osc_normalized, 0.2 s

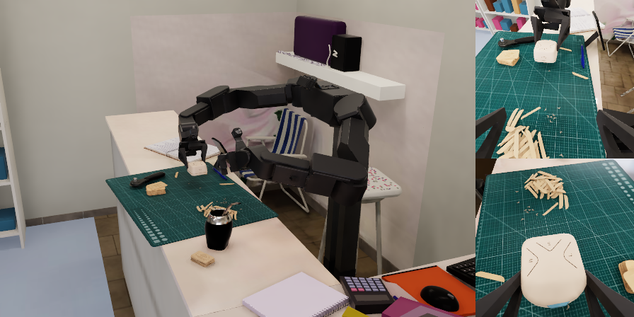R 527 -52 92, 5 78 -62, 100 -7 0, 63. L 460 174 166, 17 -87 -47, -98 -19 0, 99. Camera 982 1689 772, -32 -88 -34, -94 34 0

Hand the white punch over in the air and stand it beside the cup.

[-0.103, 0.069, 0.041, 0.004, 0.004, 0.013, -0.06, 0.045, -0.175, -0.018, -0.016, -0.003, -0.095, -0.99]
